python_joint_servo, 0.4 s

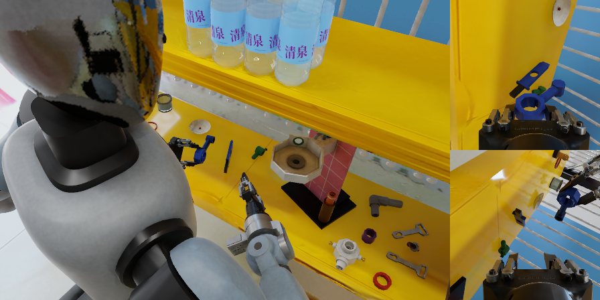R joints -32 51 -46 105 -82 -8 -1, 396 134 114, 51 83 -23, -29 41 86, 42. L joints 107 -75 -51 -134 -137 -4 -34, 336 300 119, 81 -9 -57, 56 37 74, 46. Camera -61 -361 924, 42 56 -71, 80 -60 0
right.servo_j([-0.566, 0.895, -0.801, 1.838, -1.428, -0.145, -0.024])
right.gripper.move(0.042)
left.servo_j([1.870, -1.304, -0.894, -2.341, -2.394, -0.077, -0.591])
left.gripper.move(0.046)

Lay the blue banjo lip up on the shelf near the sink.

right.servo_j([-0.565, 0.896, -0.799, 1.836, -1.428, -0.140, -0.024])
right.gripper.move(0.041)
left.servo_j([1.861, -1.399, -0.613, -2.174, -2.473, 0.105, -0.242])
left.gripper.move(0.036)
